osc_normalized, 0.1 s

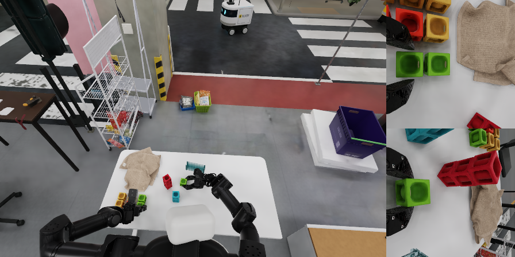R 544 76 19, 15 79 -59, 98 -18 1, 44. L 350 351 36, 50 0 -87, -1 -100 -1, 52. Camera -74 -26 1335, 66 4 -75, 8 -100 1

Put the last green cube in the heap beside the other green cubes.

[0.000, 0.000, 0.000, 0.000, 0.000, 0.000, 0.11, -0.001, -0.004, 0.009, 0.000, 0.000, 0.000, -0.15]
